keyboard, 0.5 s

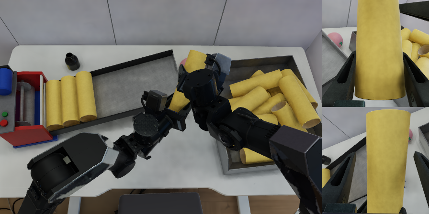R 98 594 417, -8 40 91, 91 40 -10, 75. L 70 656 371, 61 8 79, 77 -31 -56, 54. Camera 863, 1 88 47, 100 -1 0

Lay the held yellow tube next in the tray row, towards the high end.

R> d57 r1 s15 k5 q2 l5 L> x13
